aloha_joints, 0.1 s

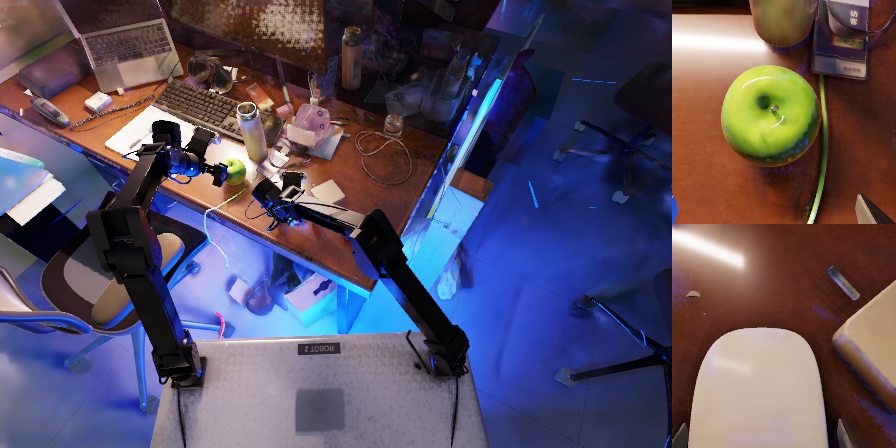R joints 48 141 120 -43 34 48, 449 59 14, 65 -10 -76, -14 -99 1, 72. L joints 5 113 96 -39 21 27, 511 283 114, 54 -30 -79, -48 -88 1, 87. Camera -177 -33 886, 54 -2 -84, -4 -100 0
[0.083, 1.967, 1.683, -0.674, 0.366, 0.475, 0.99, 0.846, 2.464, 2.095, -0.747, 0.596, 0.842, 0.82]

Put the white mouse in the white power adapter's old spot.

[0.083, 1.967, 1.683, -0.674, 0.366, 0.475, 0.99, 0.846, 2.464, 2.097, -0.748, 0.596, 0.842, 0.79]
